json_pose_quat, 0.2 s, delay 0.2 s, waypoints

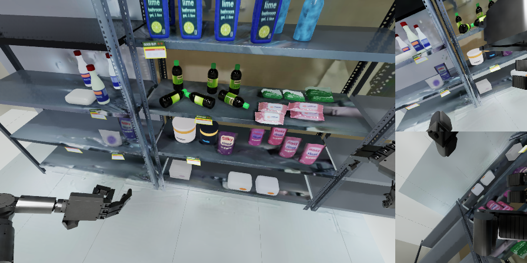R 364 -531 158, 3 -16 -99, -99 9 -5, 107, tips -59 -36 150, -95 -158 147, -72 -180 144, -6 -90 64. L 444 392 -49, 83 33 -45, 32 -94 -11, 129, tips -62 47 147, -95 192 126, -74 218 119, -11 105 32. Base. Head 0 43. Camera 57 -1 650, 73 1 -68, 1 -100 0
{"right": {"position": [0.364, -0.531, 0.158], "rotation": [0.041, 0.669, -0.738, 0.069], "gripper": 0.107, "thumb": [-0.059, -0.036, 0.150], "index": [-0.095, -0.158, 0.147], "middle": [-0.072, -0.180, 0.144], "ring": [-0.006, -0.090, 0.064]}, "left": {"position": [0.444, 0.392, -0.049], "rotation": [0.131, -0.843, -0.112, -0.509], "gripper": 0.129, "thumb": [-0.062, 0.047, 0.147], "index": [-0.095, 0.192, 0.126], "middle": [-0.074, 0.218, 0.119], "ring": [-0.011, 0.105, 0.032]}, "base": [0.000, 0.000, 0.000], "head": [0.000, 0.750]}

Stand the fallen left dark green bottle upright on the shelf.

{"right": {"position": [0.364, -0.531, 0.159], "rotation": [0.040, 0.668, -0.740, 0.066], "gripper": 0.109}, "left": {"rotation": [0.131, -0.843, -0.113, -0.509]}, "base": [0.024, 0.017, 0.020]}
